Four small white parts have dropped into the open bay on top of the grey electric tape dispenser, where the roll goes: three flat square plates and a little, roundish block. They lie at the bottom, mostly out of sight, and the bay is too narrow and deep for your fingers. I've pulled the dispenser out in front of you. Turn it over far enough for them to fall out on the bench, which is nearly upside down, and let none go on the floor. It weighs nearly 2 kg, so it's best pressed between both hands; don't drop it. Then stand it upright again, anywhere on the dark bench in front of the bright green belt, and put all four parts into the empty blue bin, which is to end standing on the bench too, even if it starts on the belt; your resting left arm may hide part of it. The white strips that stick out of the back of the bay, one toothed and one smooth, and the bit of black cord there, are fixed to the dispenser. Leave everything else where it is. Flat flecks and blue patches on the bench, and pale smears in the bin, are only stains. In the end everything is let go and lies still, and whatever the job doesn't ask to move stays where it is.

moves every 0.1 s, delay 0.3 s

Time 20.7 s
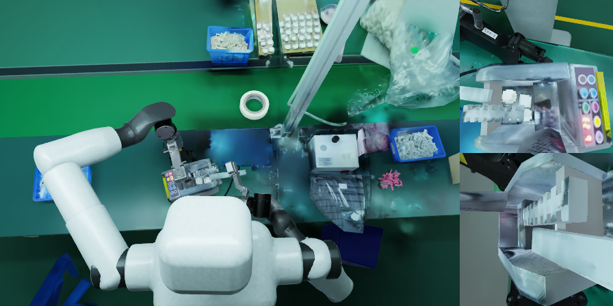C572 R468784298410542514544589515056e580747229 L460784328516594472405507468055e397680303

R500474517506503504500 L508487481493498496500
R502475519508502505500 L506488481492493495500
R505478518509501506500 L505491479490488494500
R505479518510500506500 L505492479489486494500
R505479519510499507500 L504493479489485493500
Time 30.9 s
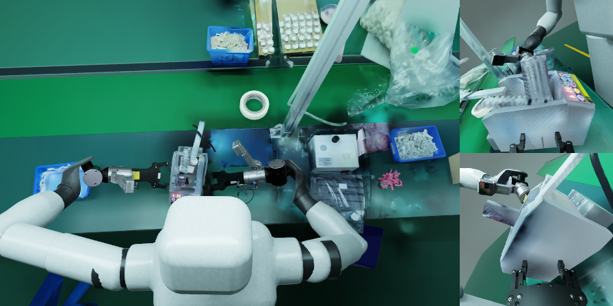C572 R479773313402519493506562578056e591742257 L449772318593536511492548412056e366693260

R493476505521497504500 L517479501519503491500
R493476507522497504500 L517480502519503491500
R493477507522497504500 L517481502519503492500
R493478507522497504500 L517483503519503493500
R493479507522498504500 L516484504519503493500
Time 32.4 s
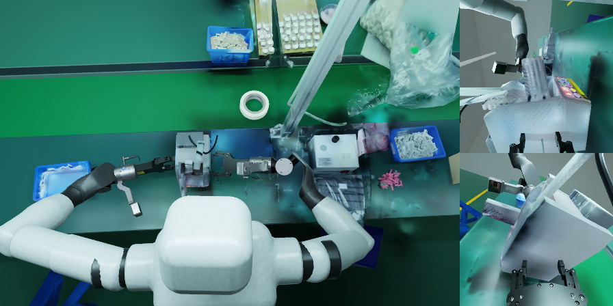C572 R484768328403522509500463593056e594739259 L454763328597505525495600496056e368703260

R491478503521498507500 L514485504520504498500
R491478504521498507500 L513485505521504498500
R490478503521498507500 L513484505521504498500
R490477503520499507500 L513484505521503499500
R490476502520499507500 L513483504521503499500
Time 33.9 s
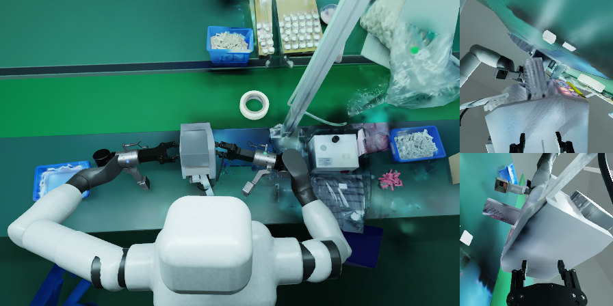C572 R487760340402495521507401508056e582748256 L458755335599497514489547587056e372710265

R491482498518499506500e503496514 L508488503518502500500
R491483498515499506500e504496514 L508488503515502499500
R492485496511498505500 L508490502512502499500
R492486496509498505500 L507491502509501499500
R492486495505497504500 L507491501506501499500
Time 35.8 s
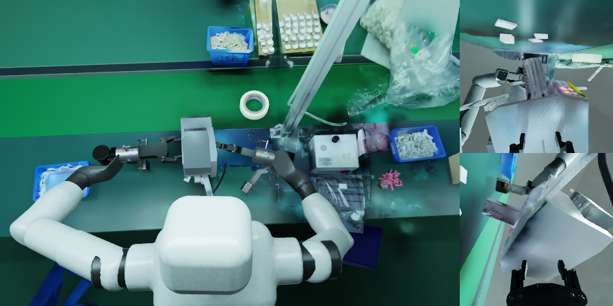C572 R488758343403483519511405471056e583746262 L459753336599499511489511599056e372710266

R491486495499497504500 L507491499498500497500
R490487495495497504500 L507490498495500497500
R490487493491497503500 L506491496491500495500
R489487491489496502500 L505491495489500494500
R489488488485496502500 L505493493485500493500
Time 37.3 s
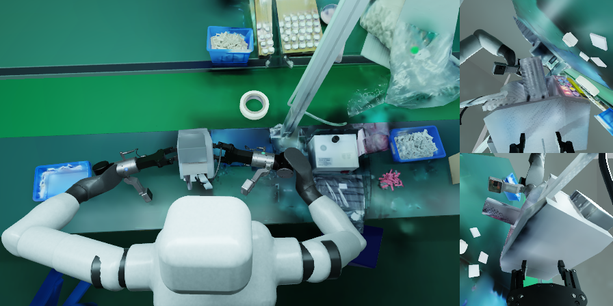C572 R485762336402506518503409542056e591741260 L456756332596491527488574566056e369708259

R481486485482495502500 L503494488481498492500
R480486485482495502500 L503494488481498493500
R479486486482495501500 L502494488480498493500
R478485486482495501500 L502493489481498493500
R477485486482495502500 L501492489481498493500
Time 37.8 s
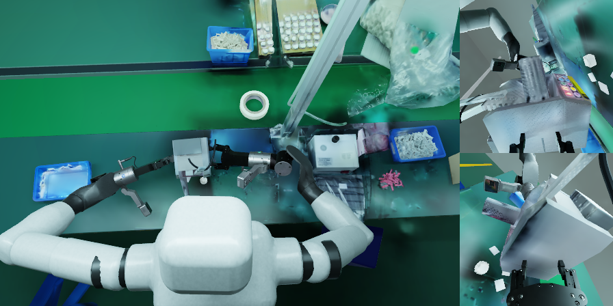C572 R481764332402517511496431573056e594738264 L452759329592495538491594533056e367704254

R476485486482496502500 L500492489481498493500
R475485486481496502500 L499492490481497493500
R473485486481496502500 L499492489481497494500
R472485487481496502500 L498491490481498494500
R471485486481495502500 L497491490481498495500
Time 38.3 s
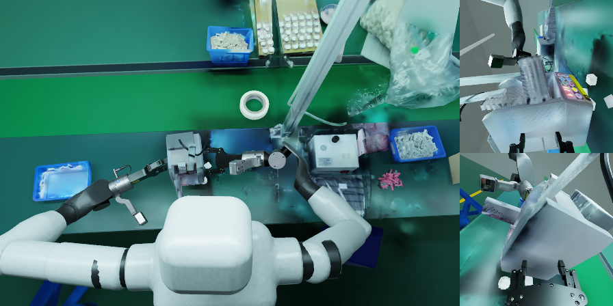C572 R477766329403524501491459591056e593738268 L447761326588503547496600500056e365698249

R471484487481495502500 L497491490481498495500
R470484487481496502500 L497490491481498495500
R469484487481496502500 L498490492481498495500
R469484487481496502500 L498490492481499496500
R469483488481496503500 L498489493482500496500
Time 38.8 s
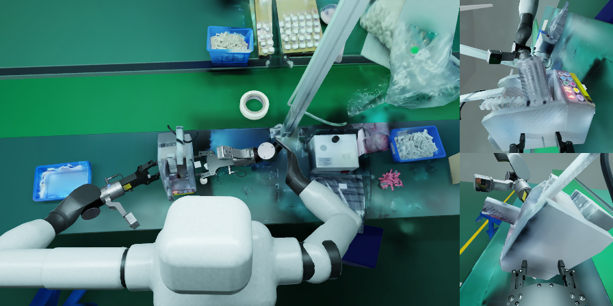C572 R469767324405529488487500599056e586740274 L438764322583520552504591459056e364689242

R468482488481496503500 L498488494482500496500
R467483488480496503500 L498488494482500496500
R467484488480496503500 L498489494483500496500
R467485488480496502500 L498491495483501496500
R465488488480497502500 L497495497483501497500
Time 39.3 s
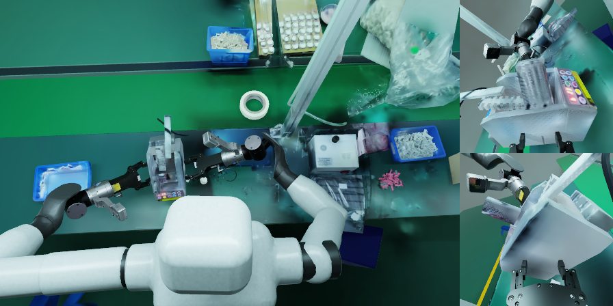C572 R461768321407528477487533594056e578742279 L430766319579537548509572431056e364682237

R464490489480497503500 L496498499483501497500e500499506
R464494489480497503500 L496503500483501498500
R464497489480497502500 L496507500482501498500
R464499489479497502500 L495511500482501497500
R463499491479498502500 L495512502482501497500
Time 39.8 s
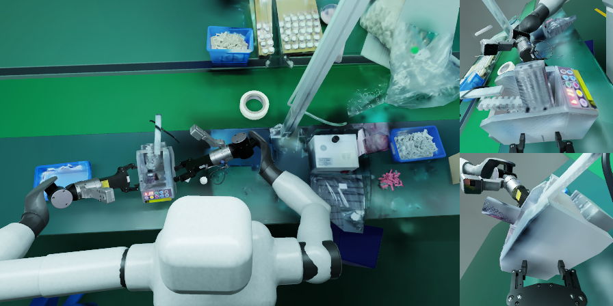C572 R450772318408521466489568573056e564745283 L419771316576555534512539409056e364681237

R467497493484498503500 L499510504487501498500
R472495494488498504500 L504506505491502497500
R479490495494499505500 L510500506497502496500
R484486496498499505500 L513497507502502495500
R487485497500499506500e496495507 L515495507503501495500
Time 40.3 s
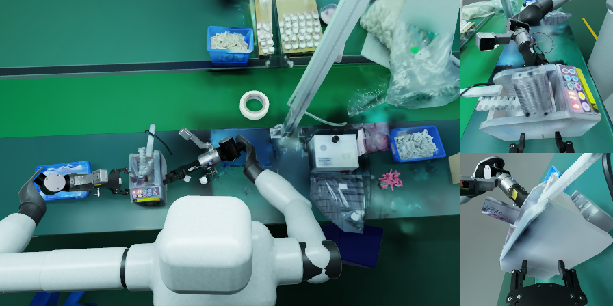C572 R440782315410515460493588548056e552746286 L409782313574566515514507401056e363687241

R487486496500499506500e497495508 L515496506502501496500
R489487496501498504500 L515496506502501496500
R500500500500500500500 L500500500500500500500
R500500500 L500500500
R495493499 L504495501
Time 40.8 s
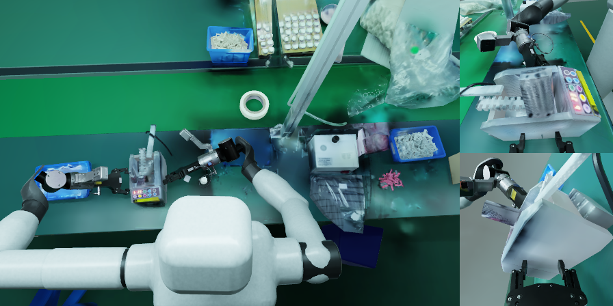C572 R441784316409514461494589545056e550745287 L410784313575565515513507401056e364690243

R495492499 L505494501
R498495499 L504495501
R498495499 L504496501
R498496500 L504496502
R498496500 L504496502
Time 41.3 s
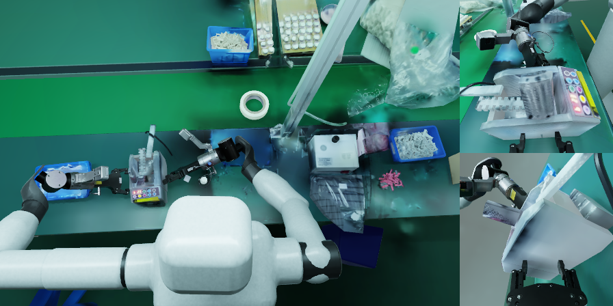C572 R441784316409515461495589546056e550745287 L410784313574566514514506401056e364690243

R498496500 L504496502
R505491500 L497491501501501499488
R513487501 L491487500501501499488
R528488500502501500500 L488476508502500500492
R540491497503502498500 L486468515502498502500
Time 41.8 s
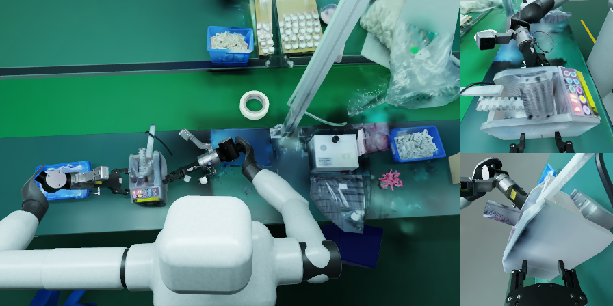C572 R441782316409514460494589545056e553745286 L410783313574565514514506401052e364689242

R554490493506502495500 L493456528503497505500
R562489490508503493500 L500450534504497506500
R566487490508503493500 L511449541505498505500
R566485489507503493500 L518455542505497505500
R566486491506503493500 L532461540504498506500
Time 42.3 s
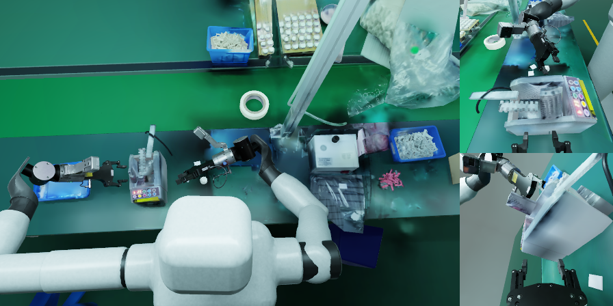C572 R461773314409520464498585552056e571744279 L407767321571568517516508402044e363686241

R567488492505503494500e556466476 L540466535503499506500
R567489492504504495500e554460476 L552478519502502506500
R568491493504504494500 L559489505501504507500
R567491492503504495500 L559505492499508508500
R567490493503505495500 L556516486498511508500e509530528
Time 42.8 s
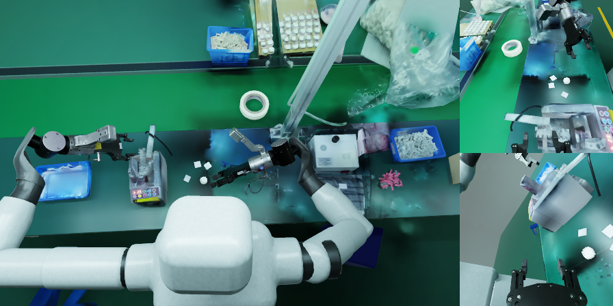C572 R493764310409530471508579560056e598732266 L422751338562575522519513403044e364691247

R560493495502504495500 L554525481497511508500e513533531
R551495496501503495500 L554527480496511508500
R537497498501502496500 L550531478496511508500
R529499498501502496500 L548532479497511506500
R516501499 L546535477497510506500
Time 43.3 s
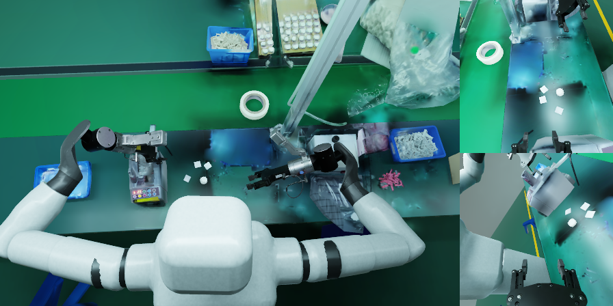C572 R522758308409536479515576563056e615711256 L448761332551586509501509400044e369703261

R508503499 L545535476497510507500
R503502500 L539530478498509506500
R503502501 L532526483498507505500
R502502501 L522520489498505503500e516504520
R502502501 L517514492499504502500e512500516
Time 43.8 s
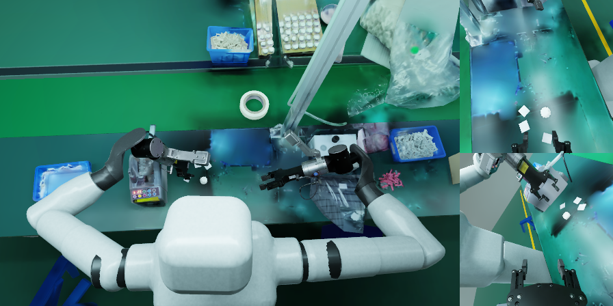C572 R529757308410538481518575564056e619701254 L471778321541591496483503401044e379715276

R502502501 L506507499
R502502501 L502502501
L498500504
L499500503
L499500503
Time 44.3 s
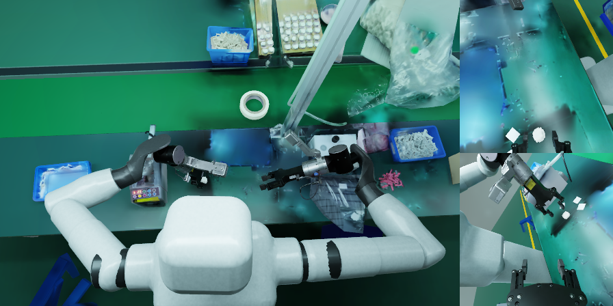C572 R529758308410539481519575564056e619701254 L478784317538592492478500403044e385718282

L499499503
L499499502
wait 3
L498507500500499501500
L497514500
L497523498499499501500
L498527497
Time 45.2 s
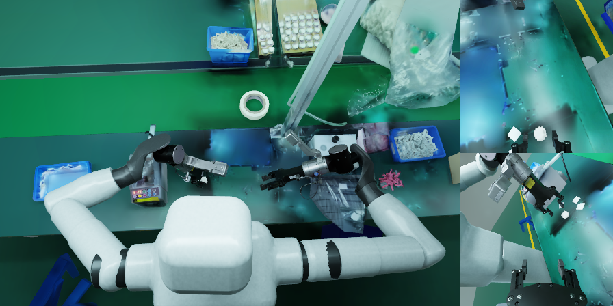C572 R529758308410539481519575564056e619701254 L478784318537593493478501402044e385718282

L499523497
L500518497
L501512498
L501509498
L501507498
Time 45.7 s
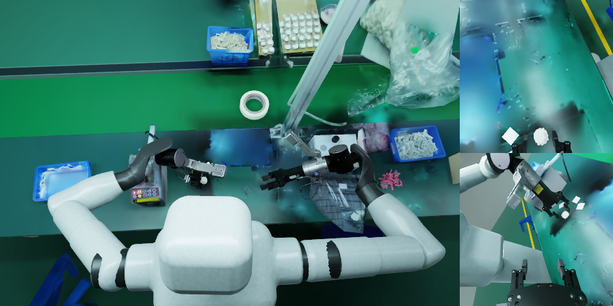C572 R529758308410539481519575564056e619701254 L477794318536593493479501402044e386721281

L500508498
L498509497498500501500
L497509495
L498506496
L499503497
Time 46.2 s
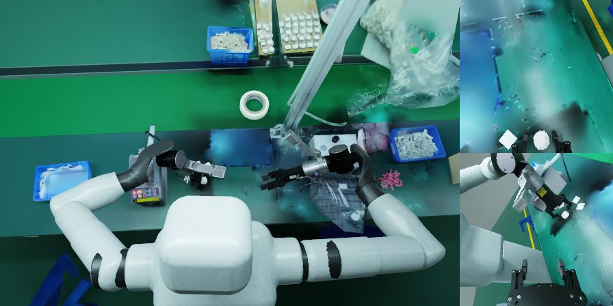C572 R529758308410539481519575564056e619701254 L476798318536593492480500402044e387722281

L499503497
L499503497
L499503497
L499503497
L499503497
L499503497
L499503497
L499503497
L499503497
L499503497
L499503497
L499503497499499501469
L499503497499499501469
L500502496499500501479
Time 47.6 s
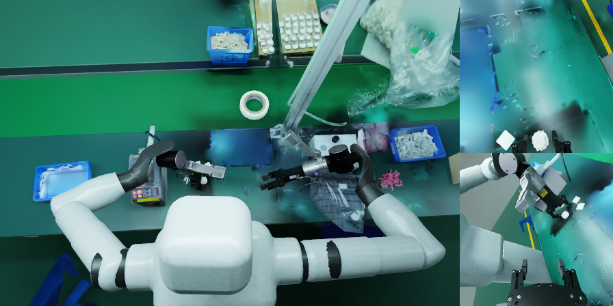C572 R529758308410539481519575564056e619701254 L476799317536593492479500402044e387722281

L500502496499501500487
L500502497499500500487
L500502497499500500487
L500502498
L500502498
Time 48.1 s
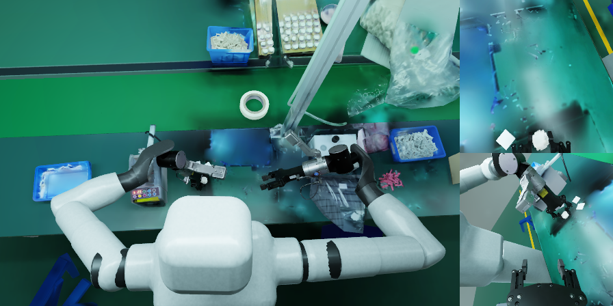C572 R529758308410539481519575564056e619701254 L476799317535593492480499402028e387722281

L499502498
L499502498
L500502498
L500502498
L499502498
L499502498
L500502498
L500502498
L499502498
L499502498
L500502498
L502489500500500500490
L504476503501500499490
L489460517503498500490
L472452528504496502490
L461451535504494503490
L459453534504493502490
L460451533505493501490
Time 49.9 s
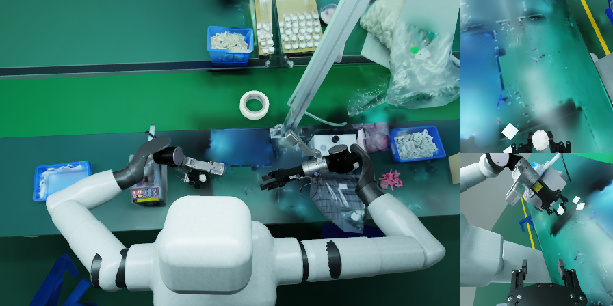C572 R529758308410539481519575564056e619701254 L471787321534594493482500402028e384717280

L462448531506493501490
L460452533507493501490e483466490
L456457534506492501490e485467489
L446469537505491503490
L443477537505490504490
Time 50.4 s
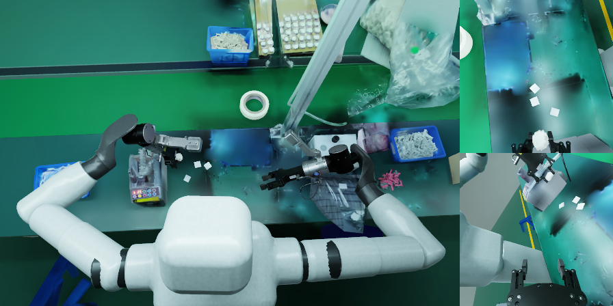C572 R529758308410539481519575564056e619701254 L451764335532595503494505400028e375704276

L439490524502490504490
L436497511500491503490
L433504499500491503490
L433507492500490503490
L434511487499490502490
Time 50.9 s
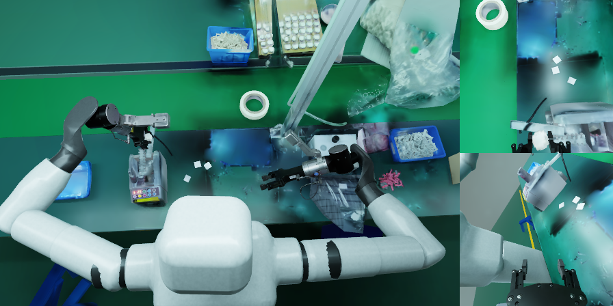C572 R529758308410539481519575564056e619701254 L426756347526596511507510401028e370695270

L434513487499491502490
L434515484498491502490
L436515482498490502490
L437515479498490502490
L437515477498491502490
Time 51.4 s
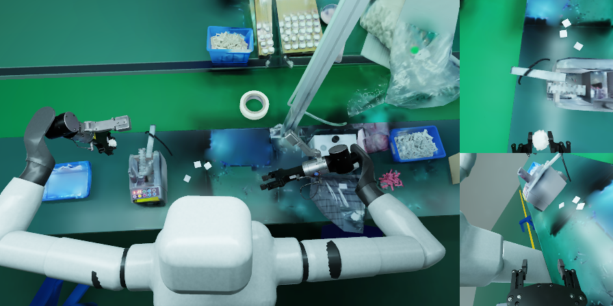C572 R529758308410539481519575564056e619701254 L390762341519597513523509403028e365690254

L438516475498491501490
L439516473497491501490
L440516469497491501490
L442515467497491500490
L450513469497492499490
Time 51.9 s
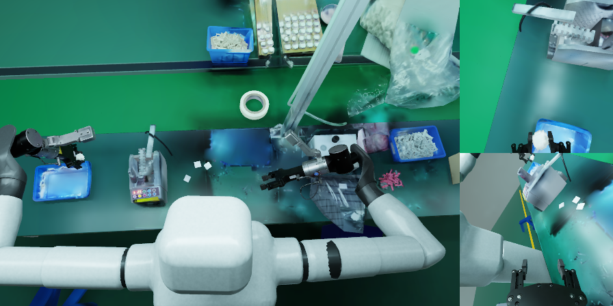C572 R529758308410539481519575564056e619701254 L359770328515598512537505407028e364687245

L458511473498493499490
L470508480499495499490
L477505484499496500490
L489502493
L496500498
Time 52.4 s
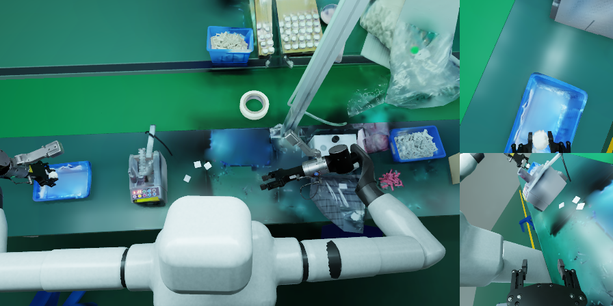C572 R529758308410539481519575564056e619701254 L337776314515598510548501412028e363686242

hold
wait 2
L499511501500498501490
L498522501499496502490
L499532500498495502490
L499534500498494503490
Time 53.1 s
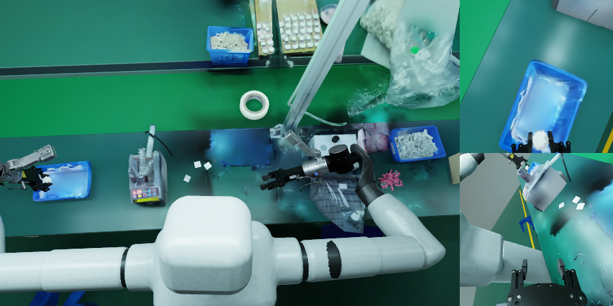C572 R529758308410539481519575564056e619701254 L334778312514598510551502414028e363687242

L500529499498495503490
L501522499498497501490
L500511499499499500514
L500504500499500500511
L500500501500500500508
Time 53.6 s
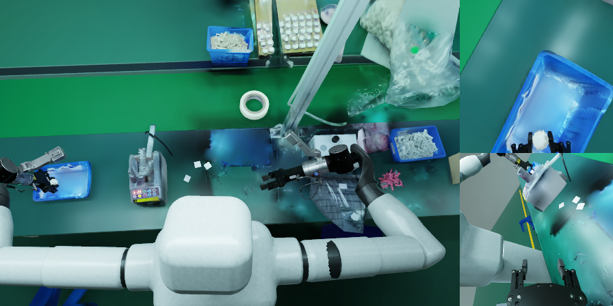C572 R529758308410539481519575564056e619701254 L333792313509599509558502418028e364689246

hold
hold
hold
hold
hold
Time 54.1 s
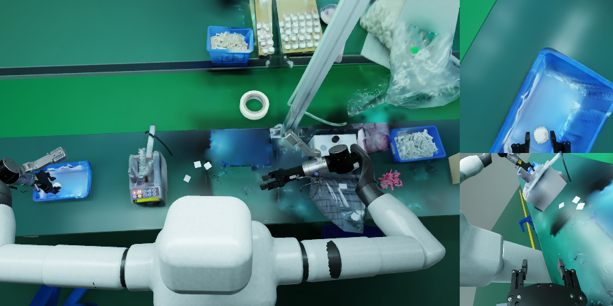C572 R529758308410539481519575564056e619701254 L333793312509599508558501419038e364689246

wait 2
L501487500500500500506
L501473500500500500506
L507459503502502500500
L515452506503504500500
L536466513506509500500
L554483519509513500500
L565491519508516499500
L564489518507516499500
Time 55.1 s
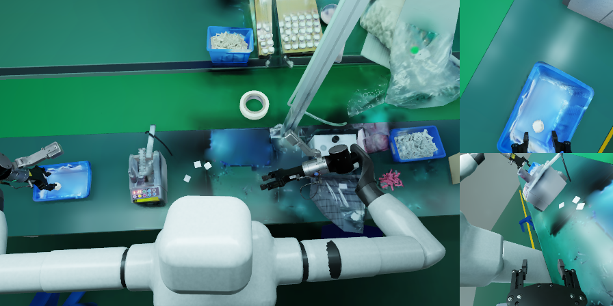C572 R529758308410539481519575564056e619701254 L340776315510599512553505416043e363685240

L563486518506516499500
L562485518505516498500
L562483519504517498500
L562482519503517498500
L562479519502517499500
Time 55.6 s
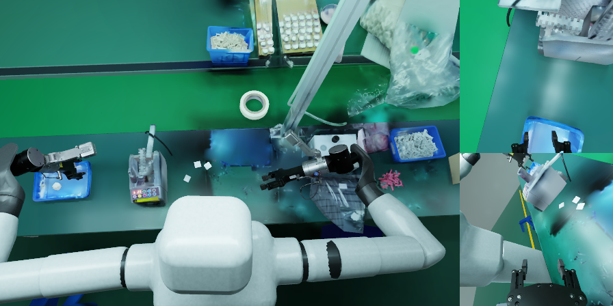C572 R529758308410539481519575564056e619701254 L371770325516597520529515405043e364683237

L562478519501517499500
L564479518500518499500
L564482516499518500500
L566488511498518500500e510525544
L568493507498518500500e514522546
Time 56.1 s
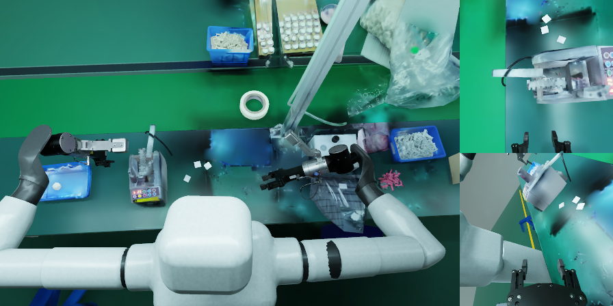C572 R529758308410539481519575564056e619701254 L401761334523596516500516401043e364688249

L570500500497518500500
L568501497497518502500
L565508496497519503500
L564514494496520503500
L558528492496521503500
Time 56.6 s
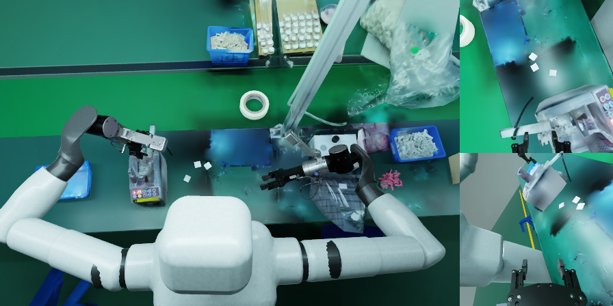C572 R529758308410539481519575564056e619701254 L434758338525597504471511405043e371696271

L553536493497522503500
L549544491496521503500e540508539
L548547490496520502500e544507537
L539540493497517503500
L533533494498515502500
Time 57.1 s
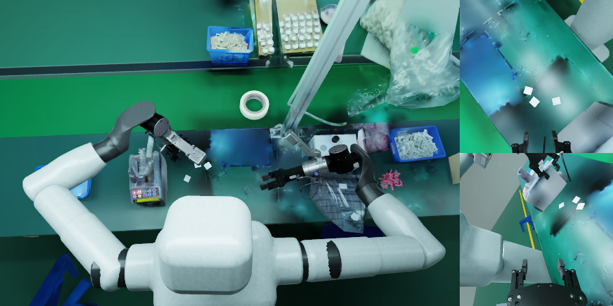C572 R529758308410539481519575564056e619701254 L463771335520598490438505422043e387698293

L526525495498511501500
L519520495498508501500e526495515
L509511498499504501500e515491510
L499504502
L498501502
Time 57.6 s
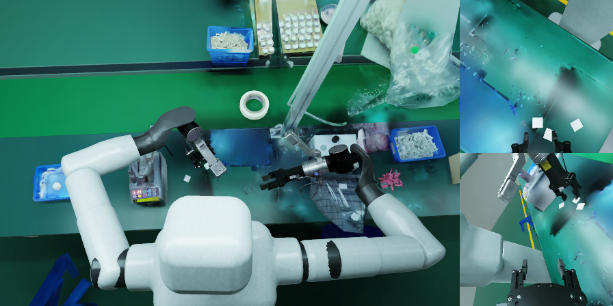C572 R529758308410539481519575564056e619701254 L480786332515597482421501438043e402701304

hold
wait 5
L499507500
L499514500
L499522498
L499526497e508501503
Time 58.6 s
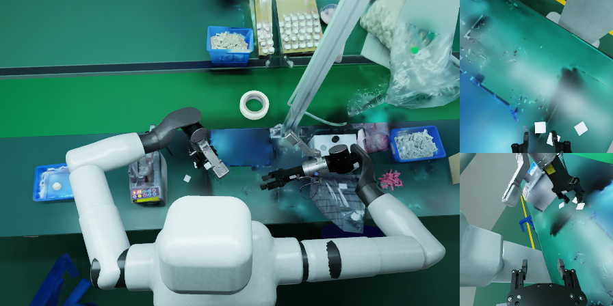C572 R529758308410539481519575564056e619701254 L480788333513598483420500440043e405700306

L499522497e508497504
L498515500
L500510501
L501508500
L499507497
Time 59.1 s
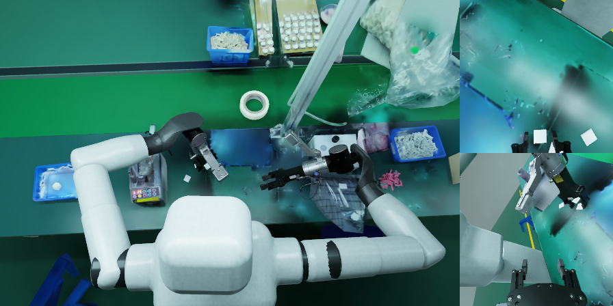C572 R529758308410539481519575564056e619701254 L479798333513598482420500440043e408701307

L498506496499500501500e503495502
L498505496499500501471e503494503
L498505497499500501470
L497504496499500500479
L497503497500500500491
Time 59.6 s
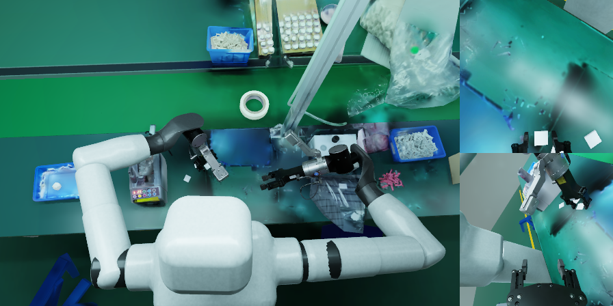C572 R529758308410539481519575564056e619701254 L479799333513598482420500439035e409700308

L497504497500500501491
L497504497499500501491
L498503497
L497503497
L497504497
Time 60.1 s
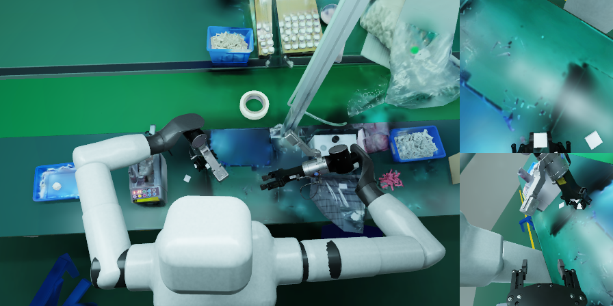C572 R529758308410539481519575564056e619701254 L479800333513598483420500440024e409699308

L498503497
L498503497
L498503497
L498503497
L498503497
L498503497
L498503497
L498503497
L498503497
L498503497
L498491498
L499478500500499500490
L486462509501493498490
L471454516500488497490
L460452520500485498490
L460452519500484497490e463470479
